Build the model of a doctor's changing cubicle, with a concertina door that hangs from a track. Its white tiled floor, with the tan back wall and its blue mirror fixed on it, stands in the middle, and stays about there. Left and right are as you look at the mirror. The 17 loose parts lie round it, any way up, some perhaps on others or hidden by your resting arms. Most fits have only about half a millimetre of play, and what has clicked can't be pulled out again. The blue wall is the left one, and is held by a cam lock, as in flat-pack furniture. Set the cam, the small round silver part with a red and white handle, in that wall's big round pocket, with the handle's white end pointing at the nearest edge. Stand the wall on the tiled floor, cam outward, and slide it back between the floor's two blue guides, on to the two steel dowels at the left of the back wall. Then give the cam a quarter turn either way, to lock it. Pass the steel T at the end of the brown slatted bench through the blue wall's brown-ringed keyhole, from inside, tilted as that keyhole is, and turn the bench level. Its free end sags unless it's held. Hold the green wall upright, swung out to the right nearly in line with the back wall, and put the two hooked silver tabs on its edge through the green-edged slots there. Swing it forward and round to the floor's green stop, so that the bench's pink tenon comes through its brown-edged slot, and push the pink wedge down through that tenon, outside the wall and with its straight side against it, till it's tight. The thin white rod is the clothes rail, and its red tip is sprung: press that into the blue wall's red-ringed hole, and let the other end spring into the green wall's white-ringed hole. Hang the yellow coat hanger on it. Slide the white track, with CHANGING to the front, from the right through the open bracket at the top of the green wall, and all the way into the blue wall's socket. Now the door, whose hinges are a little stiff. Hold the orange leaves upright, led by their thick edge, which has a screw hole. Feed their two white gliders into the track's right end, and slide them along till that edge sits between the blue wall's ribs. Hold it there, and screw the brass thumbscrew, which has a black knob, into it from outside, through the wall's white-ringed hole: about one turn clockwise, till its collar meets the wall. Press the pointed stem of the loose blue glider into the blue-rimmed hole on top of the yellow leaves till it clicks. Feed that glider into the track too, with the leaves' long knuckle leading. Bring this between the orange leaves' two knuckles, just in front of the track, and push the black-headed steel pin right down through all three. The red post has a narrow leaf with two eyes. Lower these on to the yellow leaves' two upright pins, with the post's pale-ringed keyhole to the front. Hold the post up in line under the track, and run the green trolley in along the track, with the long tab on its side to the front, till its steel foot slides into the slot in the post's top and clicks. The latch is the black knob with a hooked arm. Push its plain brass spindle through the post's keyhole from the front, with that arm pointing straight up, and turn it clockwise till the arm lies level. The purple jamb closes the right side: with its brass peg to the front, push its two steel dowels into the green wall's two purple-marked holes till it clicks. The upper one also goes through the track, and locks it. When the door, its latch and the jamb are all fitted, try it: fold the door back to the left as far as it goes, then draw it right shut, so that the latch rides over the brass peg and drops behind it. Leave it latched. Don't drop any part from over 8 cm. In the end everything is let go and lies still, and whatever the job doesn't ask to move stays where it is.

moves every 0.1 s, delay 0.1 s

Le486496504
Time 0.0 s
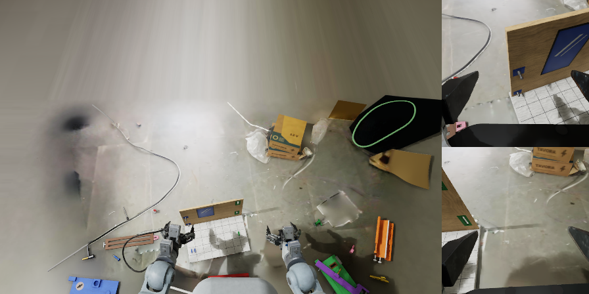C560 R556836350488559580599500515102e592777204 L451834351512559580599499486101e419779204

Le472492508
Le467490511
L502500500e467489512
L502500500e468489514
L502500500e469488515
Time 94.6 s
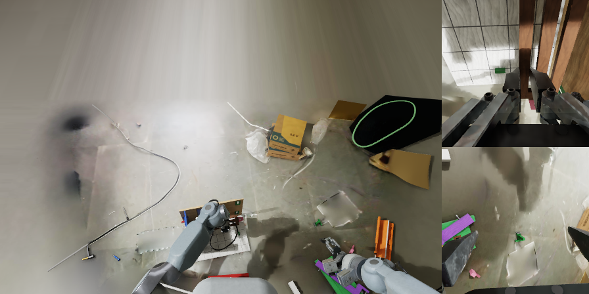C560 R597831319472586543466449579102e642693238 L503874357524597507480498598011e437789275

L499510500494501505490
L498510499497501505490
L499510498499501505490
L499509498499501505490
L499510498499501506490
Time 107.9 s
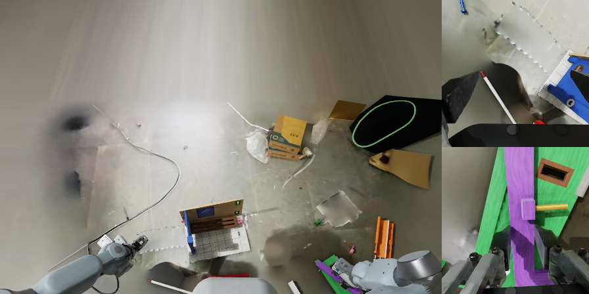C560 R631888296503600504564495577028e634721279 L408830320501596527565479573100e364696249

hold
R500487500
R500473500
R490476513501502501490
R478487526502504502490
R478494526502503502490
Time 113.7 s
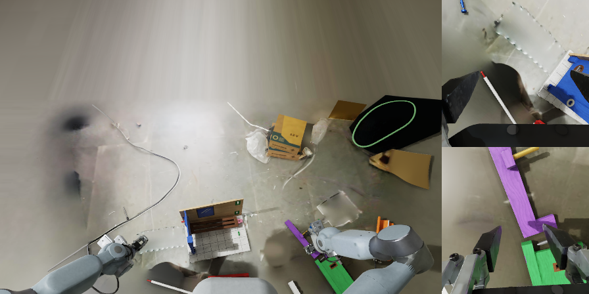C560 R602880326502600507597497524051e626720294 L408830320501596527565479573100e364696249

R514500469501519502500
R515500467500519502500
R514500467500519502500
R515500467500519501500
R515499467499519501500
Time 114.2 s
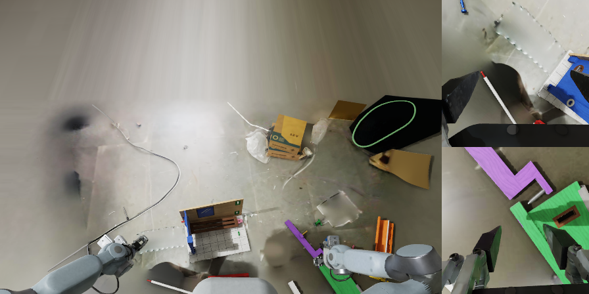C560 R610880310502600508599499490051e634720281 L408830320501596527565479573100e364696249

R514499468499519501500
R515499469499519500500
R515499468499519500500
R516499468500519501500
R516499468500519500500
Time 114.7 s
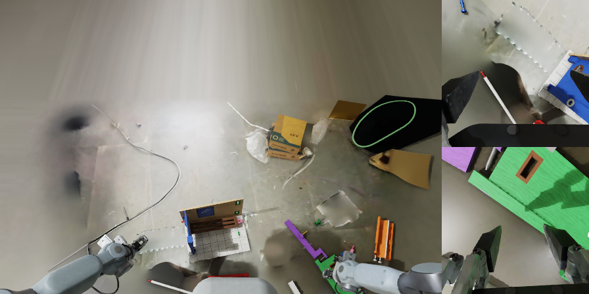C560 R618879295503600506590500456051e639718269 L408830320501596527565479573100e364696249

R515498467499519500500
R513497468499519501500
R515497468500519500500
R514496470501517500500
R511496473501515501500
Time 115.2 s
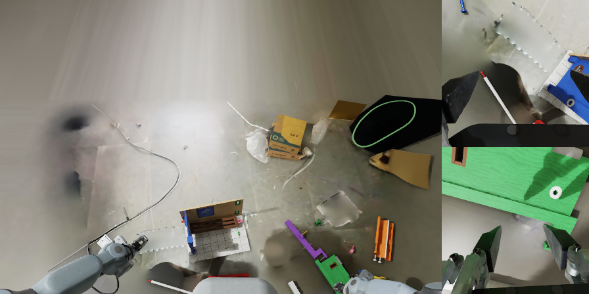C560 R625878279504600505571500429051e641716258 L408830320501596527565479573100e364696249

R509497477500512500500
R505498487500507500500
R503498489500505500500
R505498488500506500500
R505498487500506501500
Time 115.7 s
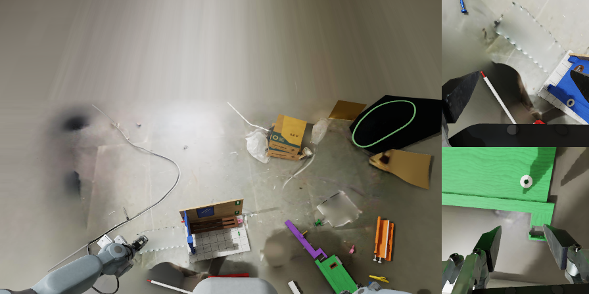C560 R628877272505600505560501420051e642713252 L408830320501596527565479573100e364696249

R504498489500505500500
R504498490500505500500
R502498491500504500500
R503499490500504500500
R503499491500504500500
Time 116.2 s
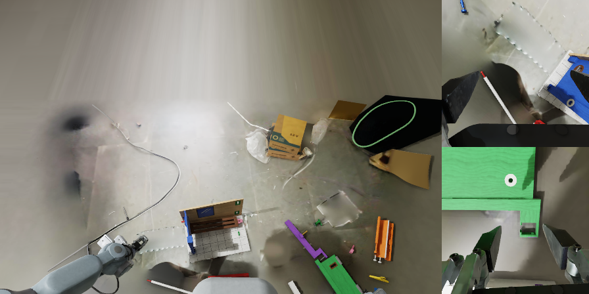C560 R630876269505600506553502415051e643712249 L408830320501596527565479573100e364696249

R503499493
R501499496
R500500497
R500500498
R500500498
R500500498
R500500498
R500499498
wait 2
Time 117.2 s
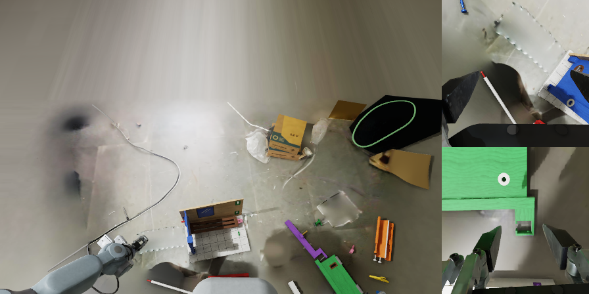C560 R631876267505600505551502414051e643713250 L408830320501596527565479573100e364696249

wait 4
R502511498498501500500
R503521497497502500500
R504517498
R506514496498500500500
R504515496
